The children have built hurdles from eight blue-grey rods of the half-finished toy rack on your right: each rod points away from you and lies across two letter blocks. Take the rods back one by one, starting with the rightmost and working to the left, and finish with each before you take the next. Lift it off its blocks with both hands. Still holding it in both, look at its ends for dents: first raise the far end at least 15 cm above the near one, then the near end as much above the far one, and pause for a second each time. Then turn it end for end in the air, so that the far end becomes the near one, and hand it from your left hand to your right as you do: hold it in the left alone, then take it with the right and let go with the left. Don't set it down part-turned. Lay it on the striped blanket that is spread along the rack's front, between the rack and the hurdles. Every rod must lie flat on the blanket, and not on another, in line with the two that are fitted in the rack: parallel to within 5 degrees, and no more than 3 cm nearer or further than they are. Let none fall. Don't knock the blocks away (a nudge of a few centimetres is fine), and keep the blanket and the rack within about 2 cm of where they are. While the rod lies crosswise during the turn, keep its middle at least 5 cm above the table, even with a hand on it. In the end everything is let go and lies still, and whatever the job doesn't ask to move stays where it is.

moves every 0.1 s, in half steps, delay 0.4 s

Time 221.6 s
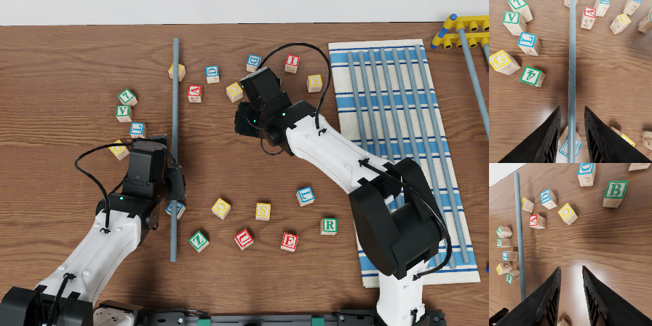C569 R494710357466583544593537503030 L456713325508581558599486507031

R394474520498494524500
R415472514500494521500
R424472512503496518500
R431472512504496517500
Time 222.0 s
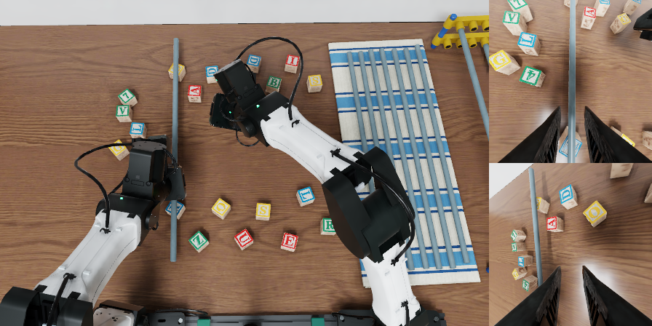C569 R480712361460582542590544501030 L456713325508581558599486507031

R433472511503496515500
R441474507504494514500
R447472507504496514500
R449470507504496514500
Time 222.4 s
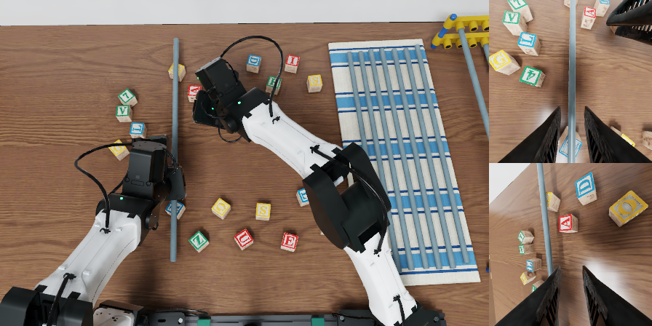C569 R471714363456581540588548500030 L456713325508581558599486507031

R455466506505494512500
R458470503505494512500
R458472503505494512500
R455476504505494512500
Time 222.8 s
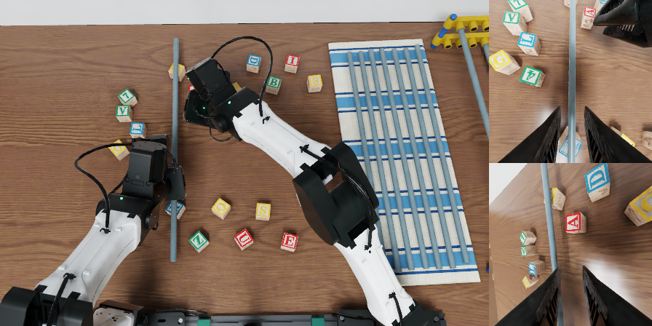C569 R467716363456580539587548500030 L456713325508581558599486507031

R455474504505494512500
R459468505507494511500
R462462504507496511500
R466460505508496512500
